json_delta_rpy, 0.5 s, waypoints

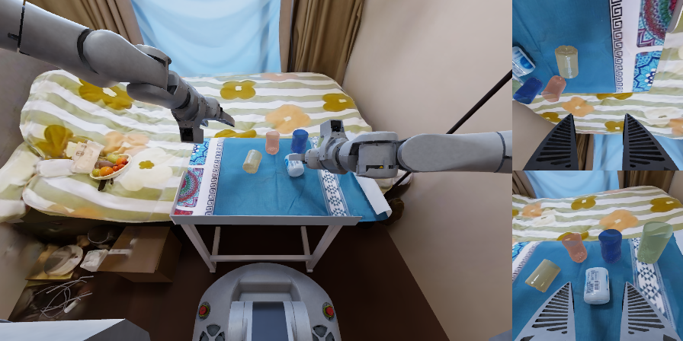R 547 -132 108, 66 19 -72, 13 -98 -15, 87. L 622 158 201, 62 -19 -76, 16 98 -11, 86. Base. Head 0 51. Camera 47 25 631, 65 1 -76, 1 -100 -1

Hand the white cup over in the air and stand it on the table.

{"right": {"position": {"x": -1.0, "y": 3.4, "z": -6.8}, "rotation": {"roll": -0.1, "pitch": 1.2, "yaw": 0.1}, "grip": 0.74}, "left": {"rotation": {"roll": -0.1, "pitch": -0.1, "yaw": 0.1}, "grip": 0.73}, "base": {"forward": -0.1, "left": 0.0, "turn_left": 0.0}, "head": {"pan": 0.0, "tilt": -0.1}}
